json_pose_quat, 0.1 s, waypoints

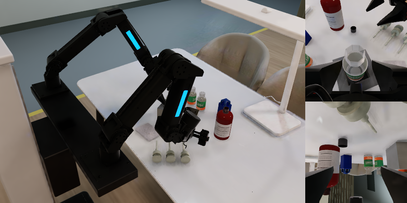R 386 -210 87, 75 37 -55, -44 90 0, 82. L 431 -11 109, 8 -77 -64, -99 -10 0, 58. Camera -269 -857 871, 47 67 -57, 82 -58 0
{"right": {"position": [0.386, -0.210, 0.087], "rotation": [0.460, -0.197, 0.859, 0.108], "gripper": 0.082}, "left": {"position": [0.431, -0.011, 0.109], "rotation": [0.286, 0.672, -0.605, 0.317], "gripper": 0.058}}

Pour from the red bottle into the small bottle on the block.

{"right": {"position": [0.437, -0.223, 0.095], "rotation": [0.484, -0.120, 0.864, 0.063], "gripper": 0.084}, "left": {"rotation": [0.285, 0.672, -0.605, 0.317]}}
